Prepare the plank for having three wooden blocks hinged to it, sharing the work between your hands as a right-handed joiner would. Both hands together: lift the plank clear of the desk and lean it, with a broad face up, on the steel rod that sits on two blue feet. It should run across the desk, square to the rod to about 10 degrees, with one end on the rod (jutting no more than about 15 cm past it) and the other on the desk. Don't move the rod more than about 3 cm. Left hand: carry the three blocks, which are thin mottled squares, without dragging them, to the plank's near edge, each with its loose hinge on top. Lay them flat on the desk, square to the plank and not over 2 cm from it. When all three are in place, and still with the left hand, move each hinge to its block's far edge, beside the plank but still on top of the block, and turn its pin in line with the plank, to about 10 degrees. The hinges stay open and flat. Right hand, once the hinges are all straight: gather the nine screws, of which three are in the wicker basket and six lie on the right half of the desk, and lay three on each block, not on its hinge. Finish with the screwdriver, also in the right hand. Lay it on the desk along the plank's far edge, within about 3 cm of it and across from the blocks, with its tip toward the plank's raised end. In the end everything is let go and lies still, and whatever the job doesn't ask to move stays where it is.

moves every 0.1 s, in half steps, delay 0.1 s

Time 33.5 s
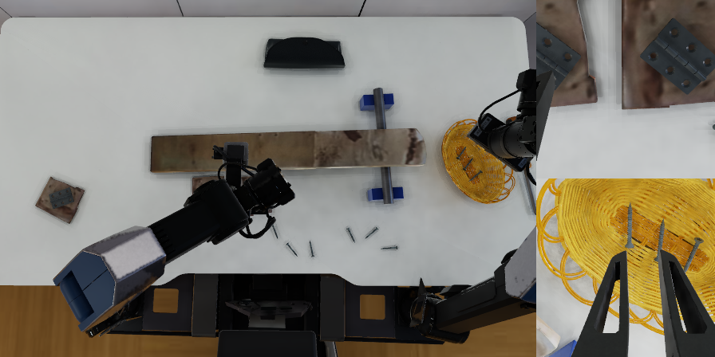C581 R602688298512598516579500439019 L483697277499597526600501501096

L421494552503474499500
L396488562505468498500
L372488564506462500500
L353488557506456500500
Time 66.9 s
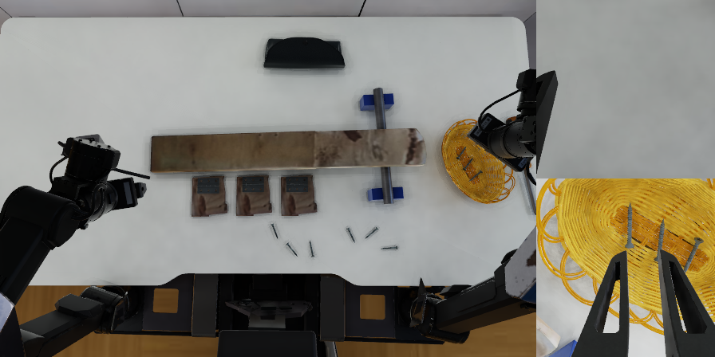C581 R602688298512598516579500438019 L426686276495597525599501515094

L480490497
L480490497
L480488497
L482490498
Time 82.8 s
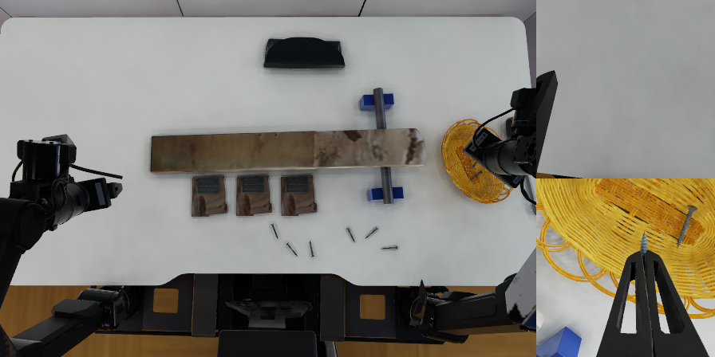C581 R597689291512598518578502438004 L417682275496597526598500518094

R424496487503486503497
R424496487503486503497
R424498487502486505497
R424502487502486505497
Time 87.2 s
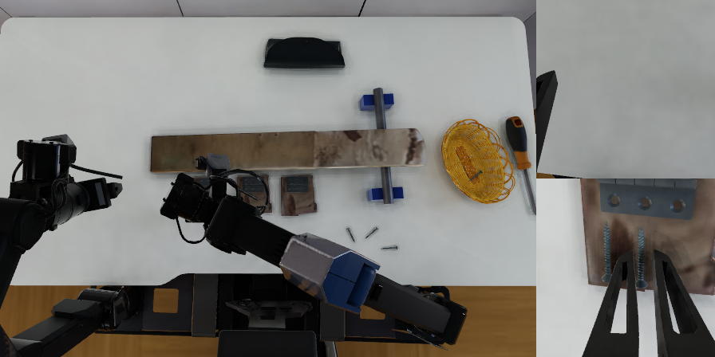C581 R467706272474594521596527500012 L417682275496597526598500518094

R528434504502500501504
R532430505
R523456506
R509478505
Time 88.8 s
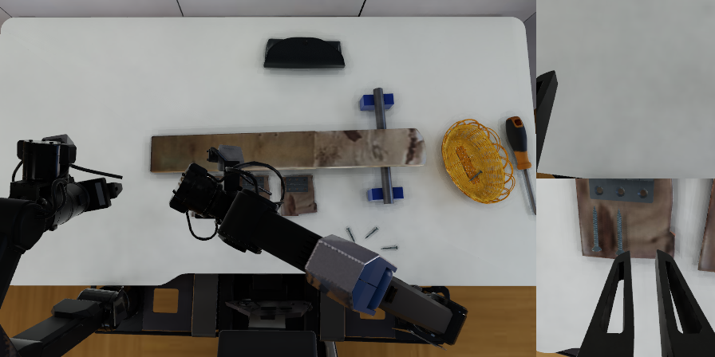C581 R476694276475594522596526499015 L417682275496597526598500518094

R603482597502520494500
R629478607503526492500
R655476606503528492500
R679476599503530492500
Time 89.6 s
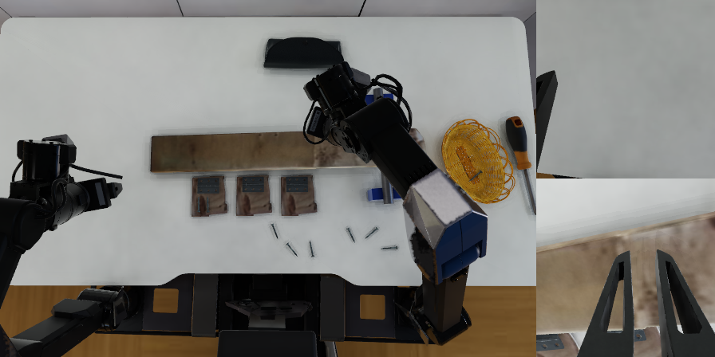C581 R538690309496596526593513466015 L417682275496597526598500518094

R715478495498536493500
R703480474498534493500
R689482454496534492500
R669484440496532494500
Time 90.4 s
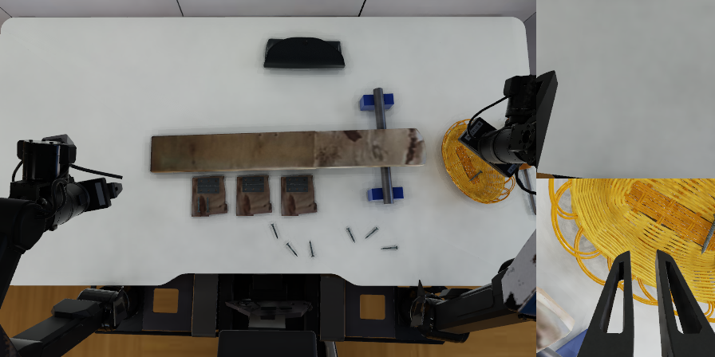C581 R600688294512598517576502435015 L417682275496597526598500518094

R553496453499514497500
R530496470501510498500
R513496488
R503496497
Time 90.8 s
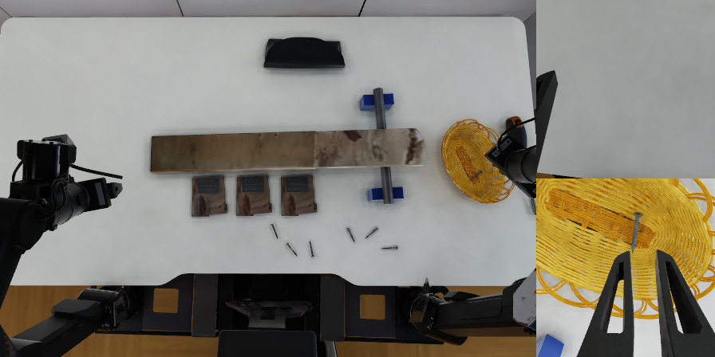C581 R609687286514598515570500429015 L417682275496597526598500518094

hold
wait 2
R494522498500508500500
R489544494500516500500
R484560490497518501500
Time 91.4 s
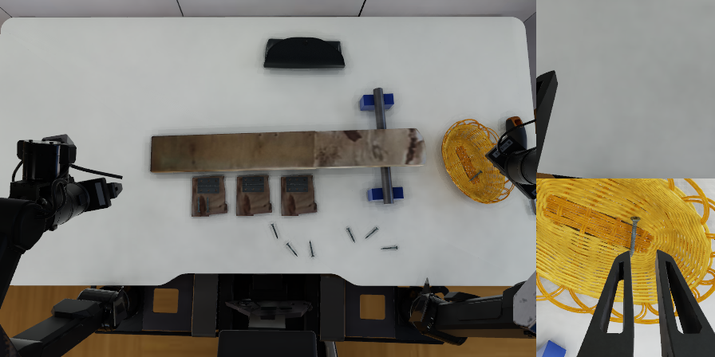C581 R609691286516598515565501424015 L417682275496597526598500518094

R482562491498516499500
R485556495498512499500
R488552493497506501500
R492540497
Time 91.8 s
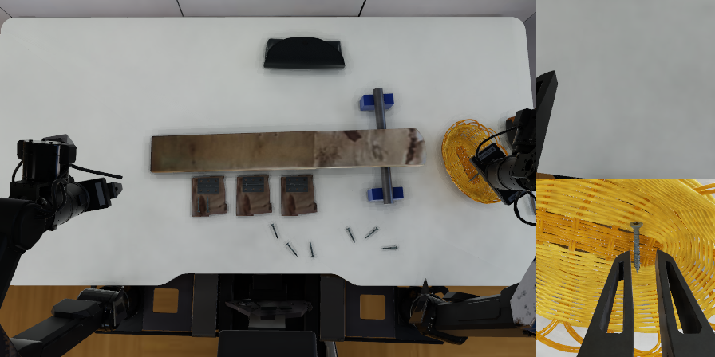C581 R607701285517598514558501418015 L417682275496597526598500518094

R495532496
R496518501498500499484
R496510499498500499484
R496504501500500500495
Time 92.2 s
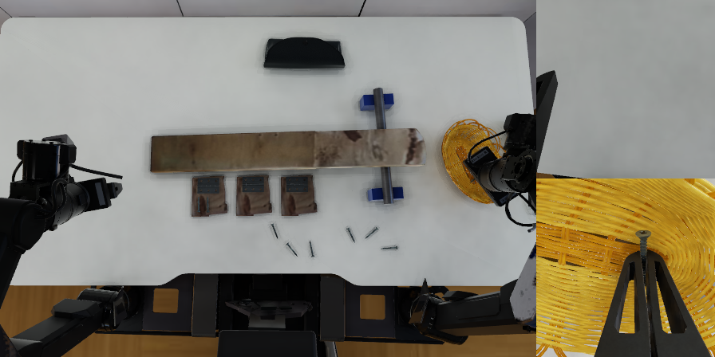C581 R607705285517598513558501418005 L417682275496597526598500518094

R496504499
R496504499
R496504499
R496486499
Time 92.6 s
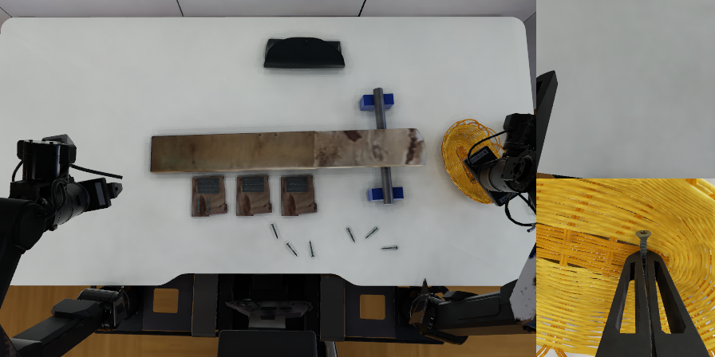C581 R607705285518598513557501418005 L417682275496597526598500518094

R498468499
R500452500
R502440507
R502434507
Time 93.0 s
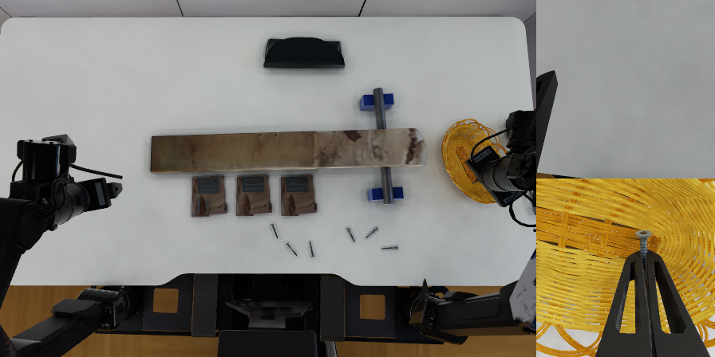C581 R606699283517598510557499418005 L417682275496597526598500518094

R502432507
R502456505
R502480505
R501492503
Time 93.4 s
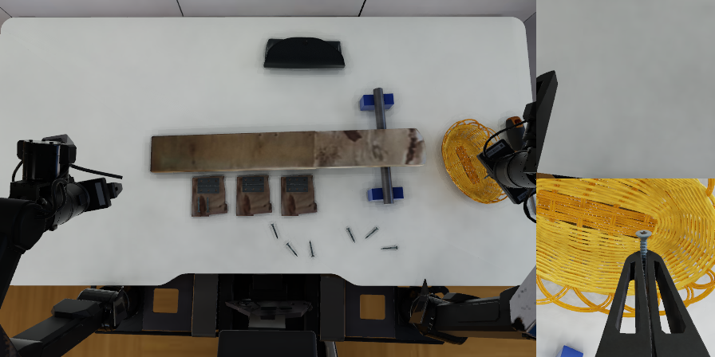C581 R606691284517598512557500418005 L417682275496597526598500518094

R500496500
R502496501
R501496503
R501496503
R499496502
hold
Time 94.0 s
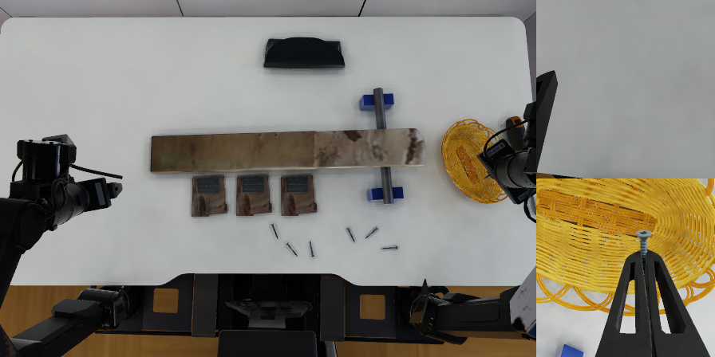C581 R606690284517598512557500418005 L417682275496597526598500518094

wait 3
R475496497499494502496
R449490494501488503496
R430492494504482501496
R424494492504482501496
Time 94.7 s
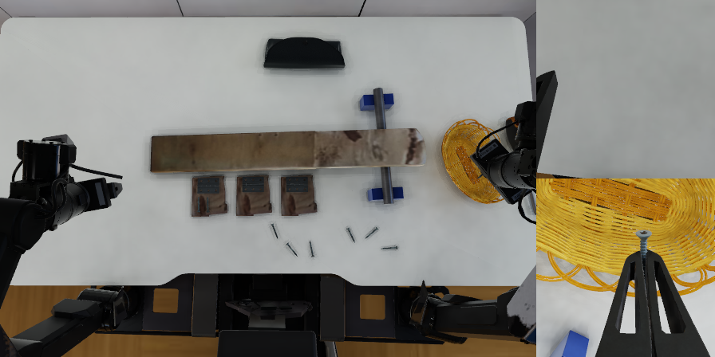C581 R599689284516598514562502422005 L417682275496597526598500518094

R421500490503482503496
R422500491503480503496
R422502491504480501496
R422504491504480501496
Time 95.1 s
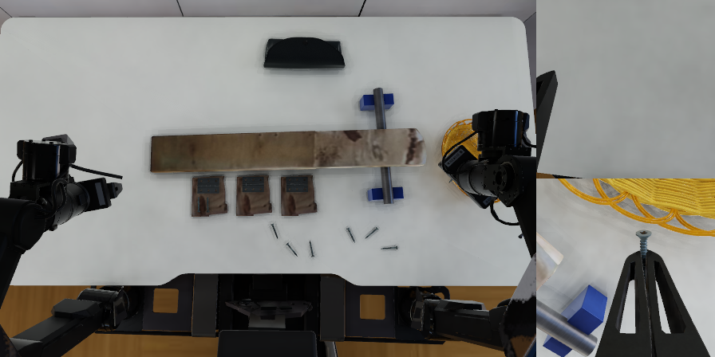C581 R586689283512598517569504428005 L417682275496597526598500518094

R422506491501480503496
R423508489501480503496
R422510491503480503496
R423510489501480503496
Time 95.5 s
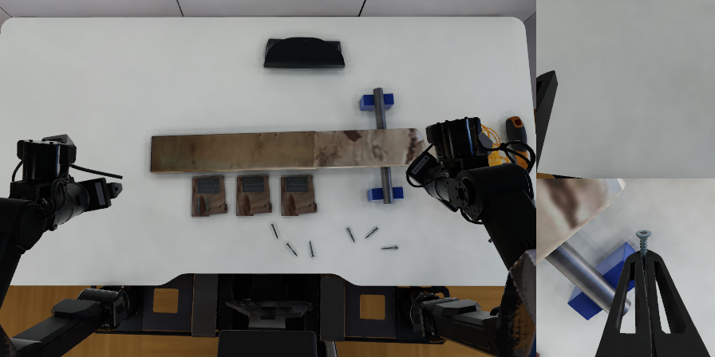C581 R570690281507598521578507438005 L417682275496597526598500518094

R423510489501480503496
R422512491501480503496
R422514491501482503496
R425514490499482502496
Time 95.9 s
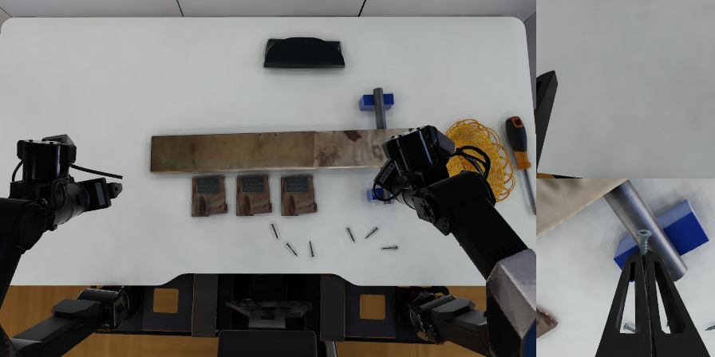C581 R557690280503597523584510447005 L417682275496597526598500518094

R424514492500480500496
R422514491502480501496
R422514493501480503496
R422514493499482502496
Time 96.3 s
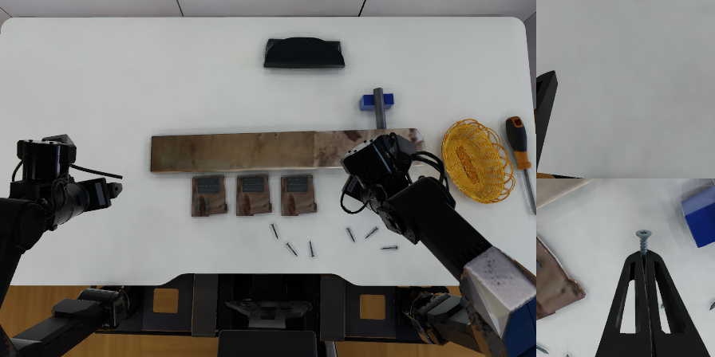C581 R541692278498597524590512459005 L417682275496597526598500518094

R422514493499482502496
R422516493501480503496
R422516493501482503496
R422516491499482502496
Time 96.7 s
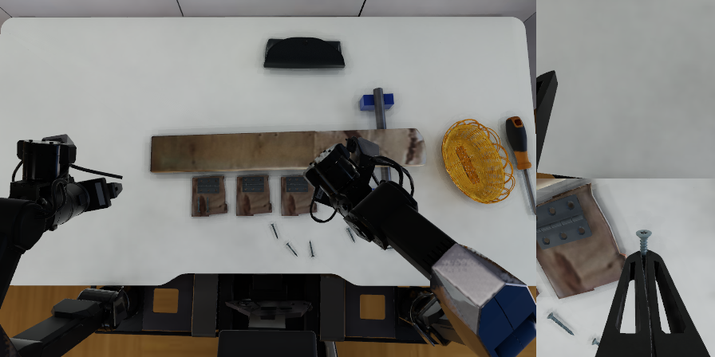C581 R527694277493597525594515470005 L417682275496597526598500518094

R422516491499482502496
R422518491499482502496
R422518493499482502496
R422520493499482502496
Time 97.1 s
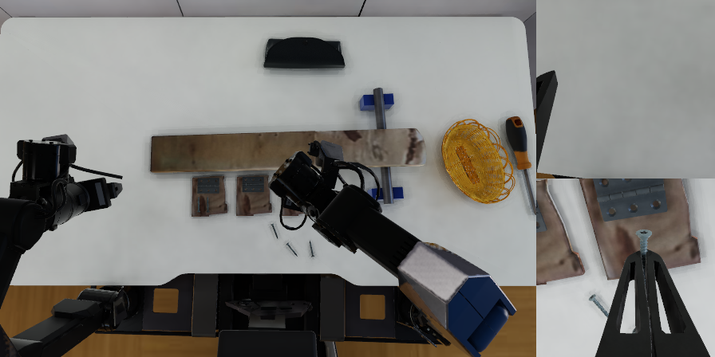C581 R512695275487596525597518481005 L417682275496597526598500518094

R422520491497482501496
R423520489498482499496
R423522489500482500496
R423524489498482499496
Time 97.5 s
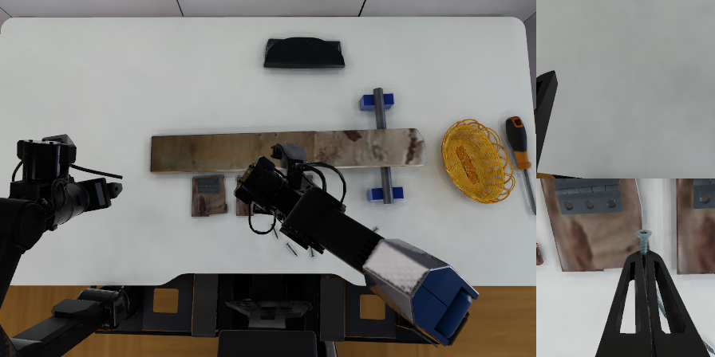C581 R497696274481595524597521492005 L417682275496597526598500518094

R425524490498484499496
R424526492498488499496
R425530490497494497496
R425532490
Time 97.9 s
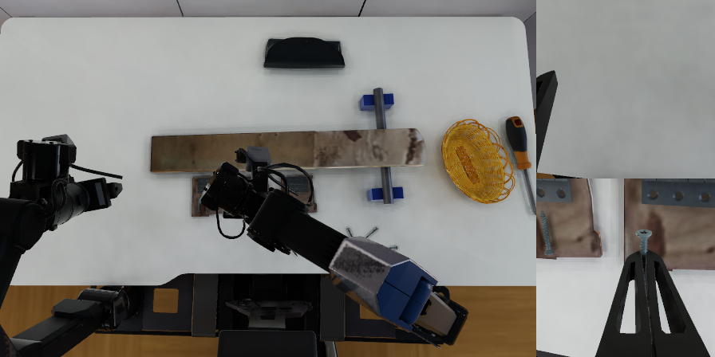C581 R483697273478595522597523499005 L417682275496597526598500518094

R435544491
R446556491
R470556493
R484550496
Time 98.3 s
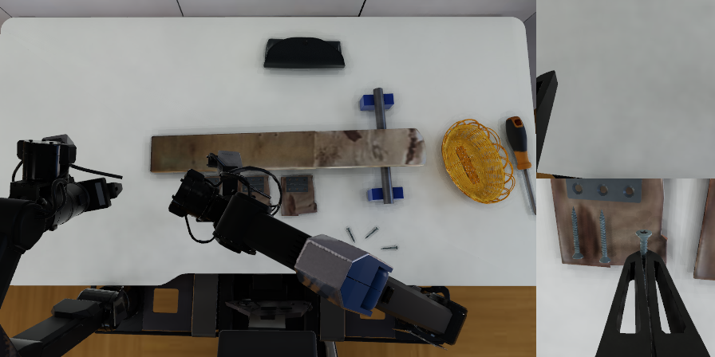C581 R472703271478595520598522500005 L417682275496597526598500518094

R496530499501500498514
R501514498501500498508
R501504496
R499498497
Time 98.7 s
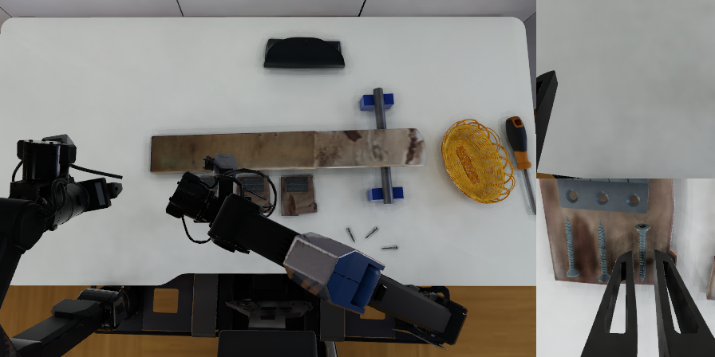C581 R472706272479596520598521500013 L417682275496597526598500518094

R509476493
R518452492
R526434488
R528430487
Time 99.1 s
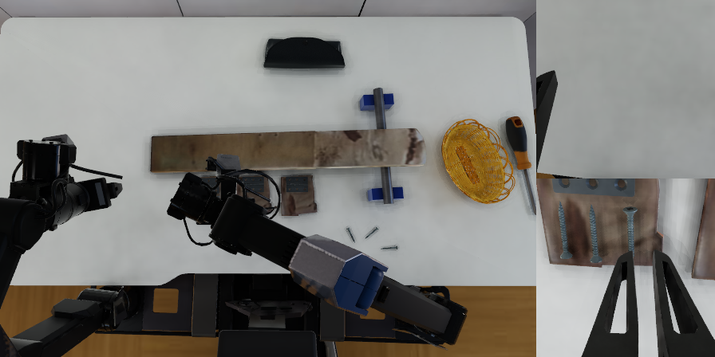C581 R475702270481596520598520500013 L417682275496597526598500518094

R520454492
R507478498
R502496501
hold
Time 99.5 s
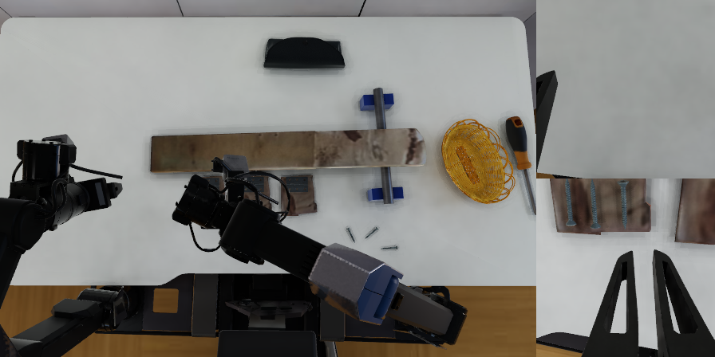C581 R477694269479596521598522500013 L417682275496597526598500518094

hold
R504502499501498498500
R515502493502492494500
R533502486504482489500
R550502480503476486500
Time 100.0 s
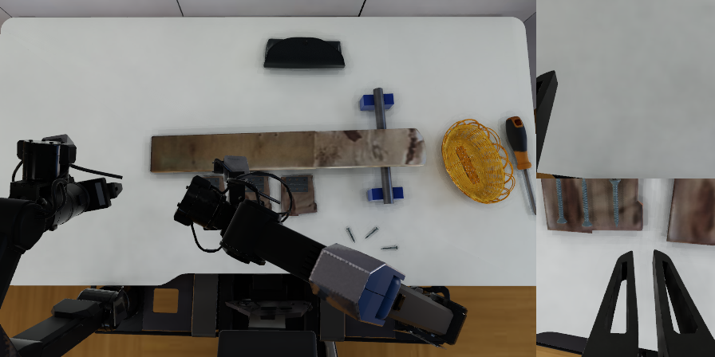C581 R480695268482596520598517506013 L417682275496597526598500518094

R561500473503472486500
R569498470504470484500
R573498469505470487500
R567498469504472489500
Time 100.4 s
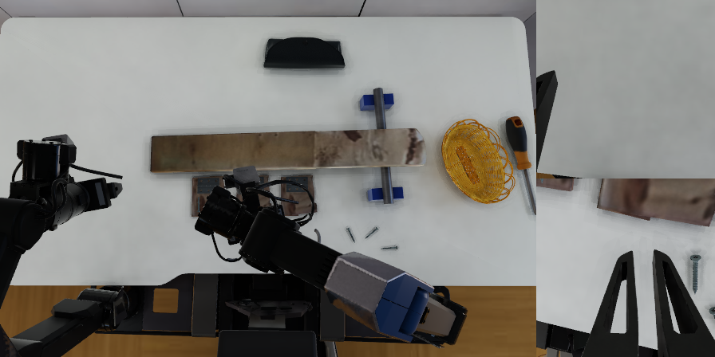C581 R493697263489598519596505528013 L417682275496597526598500518094

R556498474503478491500
R534496483502486494500
R514496490
R503498497
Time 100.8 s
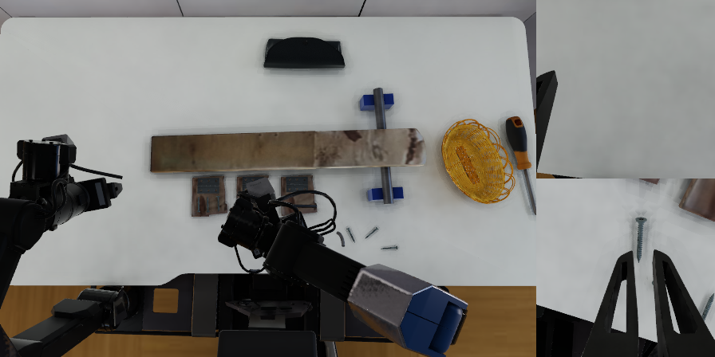C581 R500697259492598519593500537013 L417682275496597526598500518094

hold
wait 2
R502524494500502500500
R504548489500506500500
R507558488
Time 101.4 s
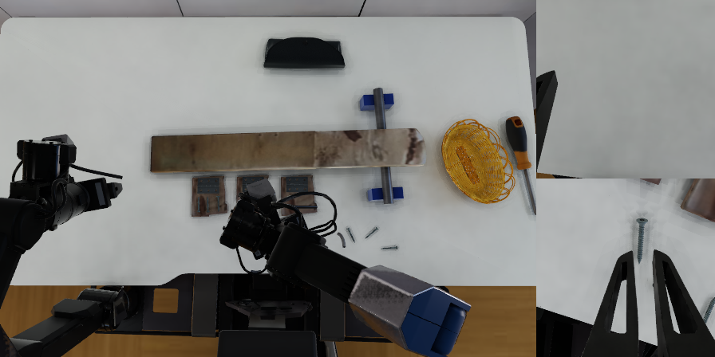C581 R500700259491598520593501537013 L417682275496597526598500518094

R506554489
R504544495
R503534497499502497500
R501520498500502500487
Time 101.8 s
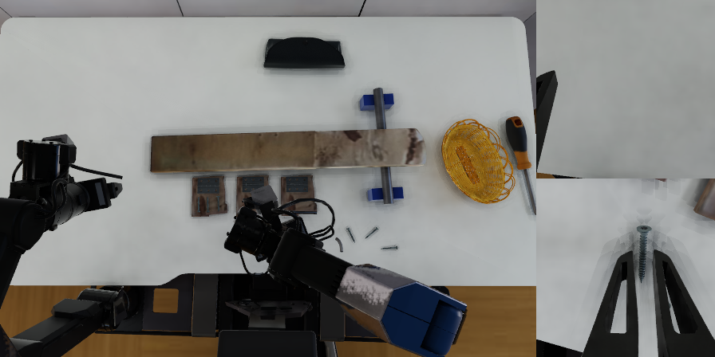C581 R501709257492598520594501535013 L417682275496597526598500518094

R501510498500502500487
R501506498
R503506499
R503506499
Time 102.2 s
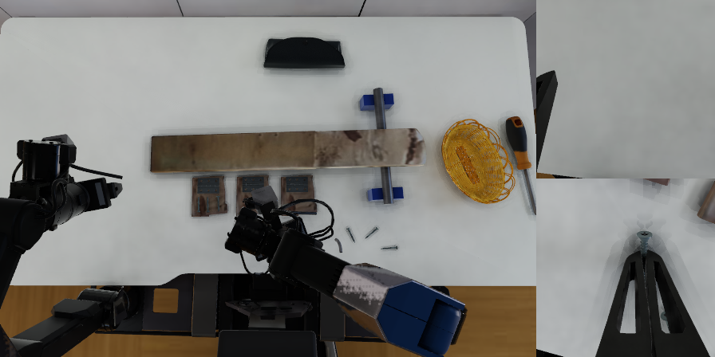C581 R501709258491598520594501535004 L417682275496597526598500518094

R503490499
R503474499
R501458498
R493446502
R495460502
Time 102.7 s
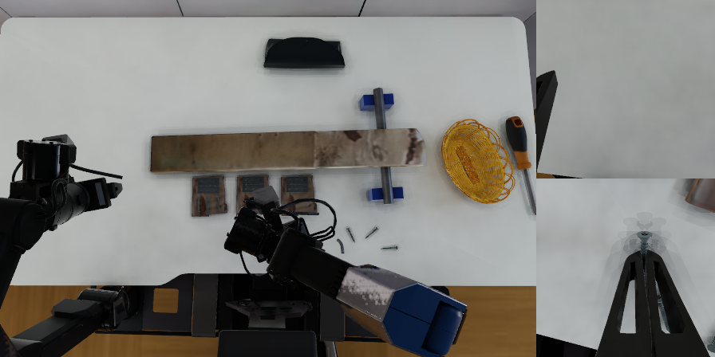C581 R502704257494598519594499535004 L417682275496597526598500518094

R495480502
R497492501
R497496501
R497496501
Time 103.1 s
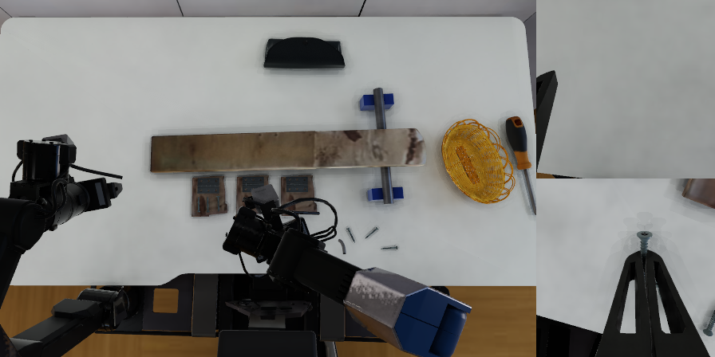C581 R501702257493598519594500535004 L417682275496597526598500518094

hold
hold
hold
hold
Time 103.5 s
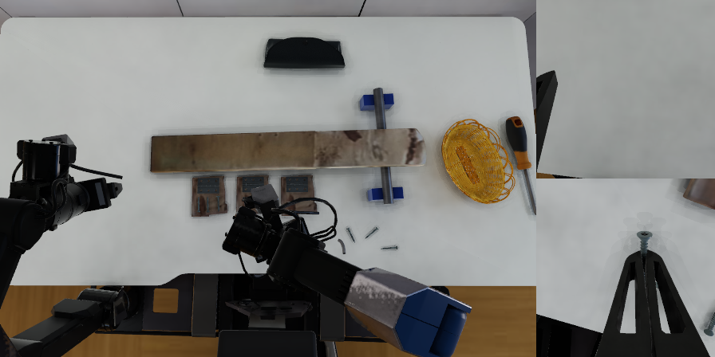C581 R501702257492598519594500535004 L417682275496597526598500518094

R484490513500510500496
R466482528500520500496
R449490541500524500496
R448506543499526496496
R449524547498530495496
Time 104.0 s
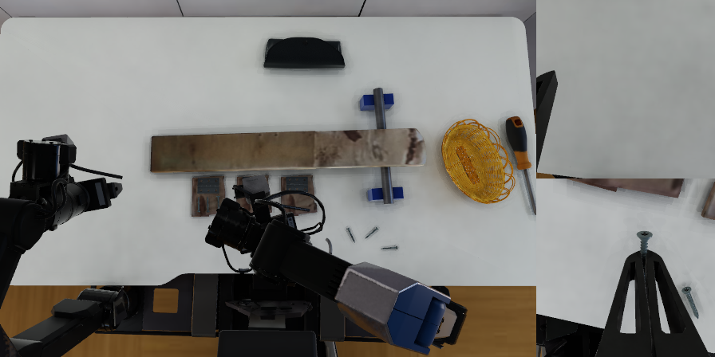C581 R493696263494598521598502519004 L417682275496597526598500518094

R449536545498530495496
R463550538498524495496
R473562528498520495496
R490556516496512492496
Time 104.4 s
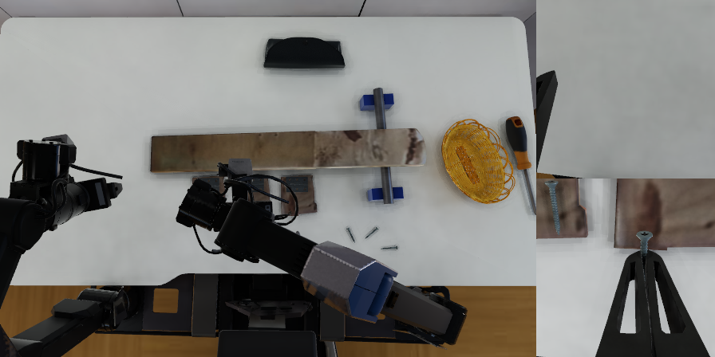C581 R485702269497598521600502501004 L417682275496597526598500518094

R497546508498504495496
R502526505499502497514
R503510503501500498508
R503500503
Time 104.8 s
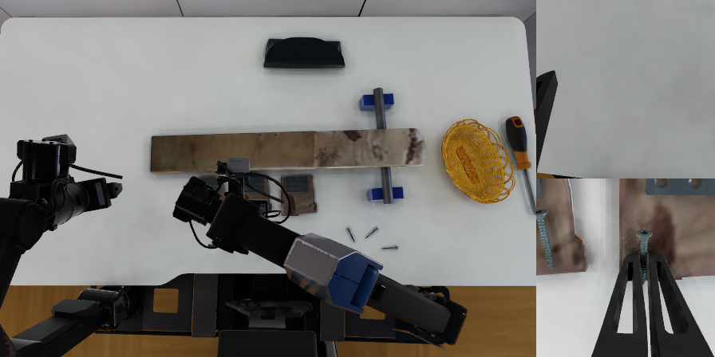C581 R484707270500598521600500500013 L417682275496597526598500518094

R501498503
R510474497
R520452492
R526436488501500503504
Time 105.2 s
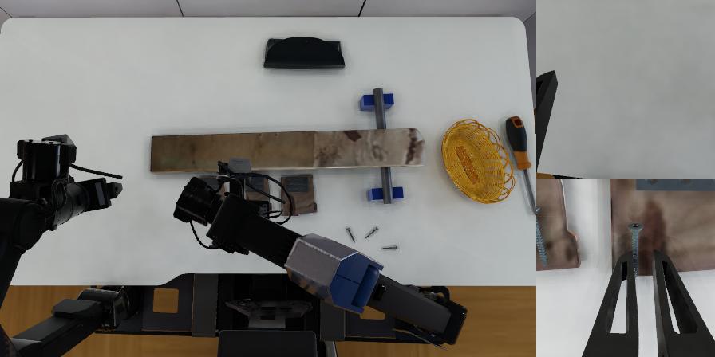C581 R486705269501598520600499500012 L417682275496597526598500518094

R527430484
R519452490
R506478496
R502496501
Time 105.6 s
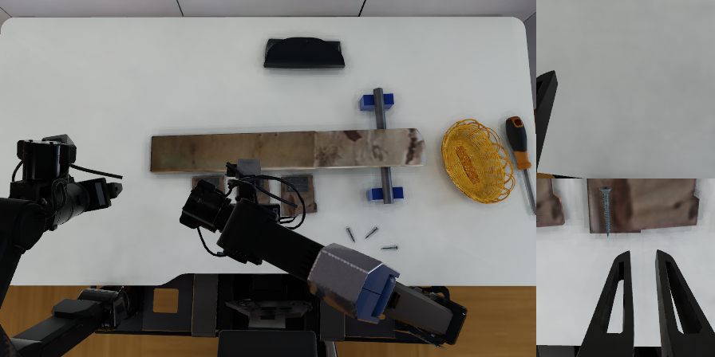C581 R490695267499598521600501500015 L417682275496597526598500518094

hold
hold
R524502486498498499500
R547504470498494499500
R563496461500492500500
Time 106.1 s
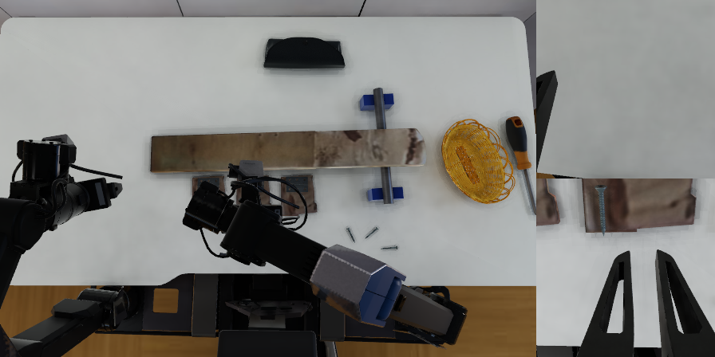C581 R494697265501598520600499500015 L417682275496597526598500518094

R564486459503492503500
R566486460502492505500
R564490458501490503500
R559490460501490503500
